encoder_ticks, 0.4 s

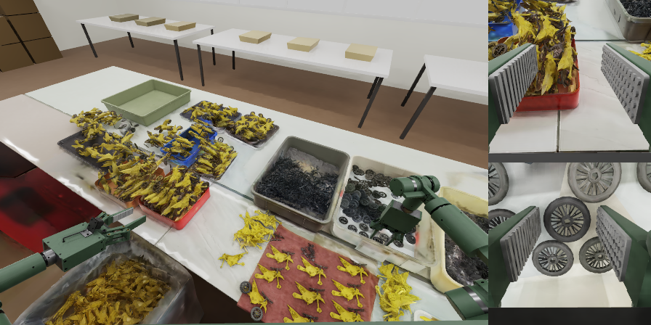R joints 138 -69 59 47 36 -87 -138, 534 -577 17, 0 -1 -100, -59 -81 1, 47. L joints -52 -52 103 -142 -9 28 -11, 500 335 249, 78 -47 -41, -52 -85 0, 51. Torso joints 246. Base. Camera 112 1 834, 74 -2 -67, -1 -100 1
3623,1266,2722,2578,2456,1053,476,47,1452,1456,3225,434,1946,2366,1919,51,246,0,0,2048

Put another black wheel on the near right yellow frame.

3623,1265,2722,2576,2456,1054,475,42,1452,1456,3225,434,1946,2366,1919,53,246,0,0,2048
